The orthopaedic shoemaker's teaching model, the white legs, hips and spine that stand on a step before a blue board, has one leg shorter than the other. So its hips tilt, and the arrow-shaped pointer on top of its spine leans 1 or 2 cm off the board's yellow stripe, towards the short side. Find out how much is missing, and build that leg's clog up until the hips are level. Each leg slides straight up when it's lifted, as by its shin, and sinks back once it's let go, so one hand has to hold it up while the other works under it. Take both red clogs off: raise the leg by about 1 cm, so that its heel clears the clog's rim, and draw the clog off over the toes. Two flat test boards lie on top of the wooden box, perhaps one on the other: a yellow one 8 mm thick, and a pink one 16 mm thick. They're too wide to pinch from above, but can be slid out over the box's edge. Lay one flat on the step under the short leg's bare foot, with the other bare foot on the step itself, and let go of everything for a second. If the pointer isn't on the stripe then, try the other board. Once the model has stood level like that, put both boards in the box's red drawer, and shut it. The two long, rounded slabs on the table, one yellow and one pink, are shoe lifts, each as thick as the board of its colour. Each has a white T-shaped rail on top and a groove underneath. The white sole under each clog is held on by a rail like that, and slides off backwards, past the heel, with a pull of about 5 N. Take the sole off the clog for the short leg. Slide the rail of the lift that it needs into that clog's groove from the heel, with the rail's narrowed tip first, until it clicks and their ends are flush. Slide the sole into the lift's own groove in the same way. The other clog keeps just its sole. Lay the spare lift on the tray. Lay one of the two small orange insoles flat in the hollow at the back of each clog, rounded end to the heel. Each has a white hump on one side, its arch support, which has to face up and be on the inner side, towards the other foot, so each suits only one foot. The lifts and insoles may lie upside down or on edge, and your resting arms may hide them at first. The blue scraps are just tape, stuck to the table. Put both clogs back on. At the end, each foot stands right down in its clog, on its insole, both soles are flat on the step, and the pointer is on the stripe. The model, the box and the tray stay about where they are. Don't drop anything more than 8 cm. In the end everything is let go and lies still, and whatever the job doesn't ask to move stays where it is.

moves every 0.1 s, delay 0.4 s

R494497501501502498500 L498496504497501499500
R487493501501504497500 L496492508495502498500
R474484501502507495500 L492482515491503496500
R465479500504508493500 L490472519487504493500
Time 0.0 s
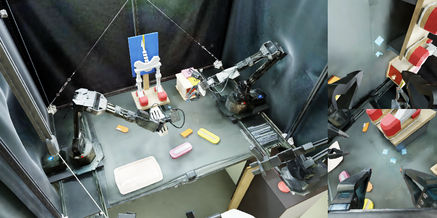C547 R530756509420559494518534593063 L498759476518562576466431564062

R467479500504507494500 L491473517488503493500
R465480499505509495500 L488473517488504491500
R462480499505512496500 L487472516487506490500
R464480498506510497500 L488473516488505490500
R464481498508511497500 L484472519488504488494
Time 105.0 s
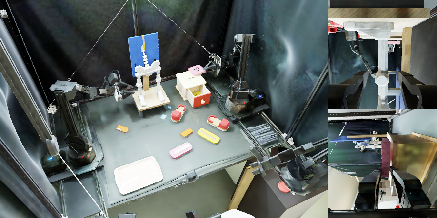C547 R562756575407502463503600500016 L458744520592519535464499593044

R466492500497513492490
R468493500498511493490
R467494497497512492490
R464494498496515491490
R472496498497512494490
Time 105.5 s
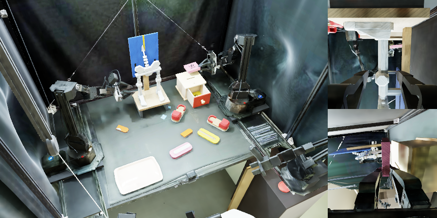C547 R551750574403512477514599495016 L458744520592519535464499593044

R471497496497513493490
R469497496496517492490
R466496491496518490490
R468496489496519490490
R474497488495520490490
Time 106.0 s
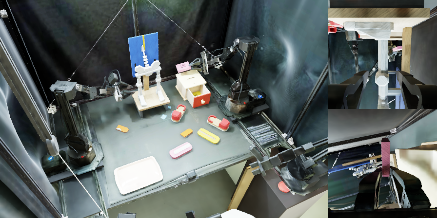C547 R537748573403524493525596488016 L458744520592519535464499593044

R478498487495520490490
R484497484495520490490
R489498482495519489490
R496497480495519489490
R499495480497519489490
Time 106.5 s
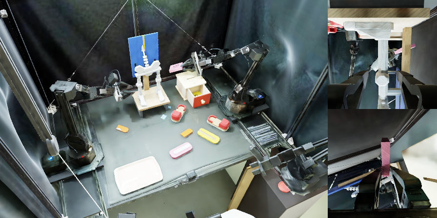C547 R524746569410539518534591475016 L458744520592519535464499593044

R504493478497520489490
R507493475498519489490
R513493473498519488490
R517494470497519488490
R520495469496517488490
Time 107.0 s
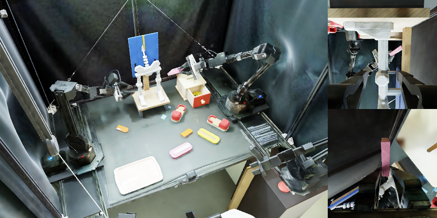C547 R522745560426555538539582457016 L458744520592519535464499593044

R523496470496516488490
R517496478497512491490
R518497478497511492490
R521498475497512491490
R520498475497511491490
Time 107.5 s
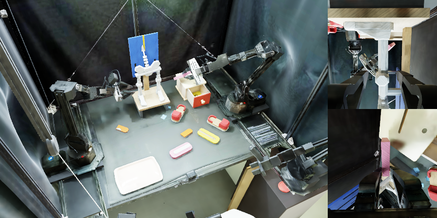C547 R530744546449569551539572442016 L458744520592519535464499593044

R521500474497511490490
R523503473497512490490
R523503474498511490490
R520510479498510491490
R519517484498510491490
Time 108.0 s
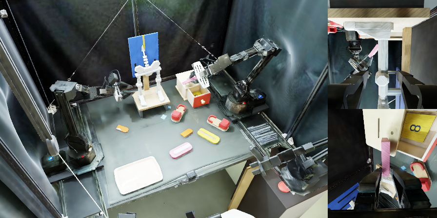C547 R541743535467578553536563431016 L458744520592519535464499593044

R509526499499507493490
R502533512501504495490
R499528515502502497490
R498530517502502497490
R498535516501501496490
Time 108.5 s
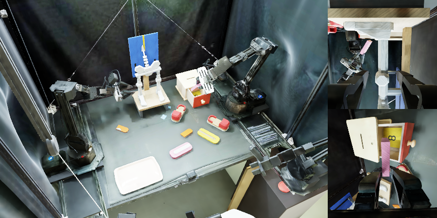C547 R551747525484584552532554422016 L458744520592519535464499593044

R497528519502502497490
R498523517502502497490
R498520514502501497490
R499517513503501497490
R499515512502501498490
